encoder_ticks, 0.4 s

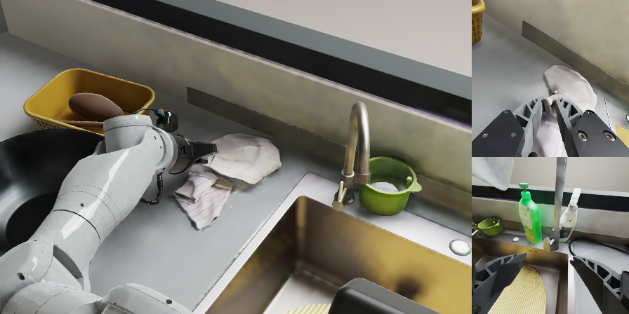R joints -74 -38 78 -136 103 51 -64, 463 -192 205, 82 14 -56, 16 -99 -1, 79. L joints 69 -33 -80 -65 -82 40 6, 559 542 35, 77 1 -64, 33 -87 38, 15. Camera -198 -21 854, 64 41 -65, 54 -84 0
1206,1611,2941,497,3217,2633,1322,79,2830,1674,1135,1304,1116,2503,2115,15

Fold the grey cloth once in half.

1206,1611,2941,497,3217,2633,1322,79,2781,1670,1175,1208,1157,2570,2300,0
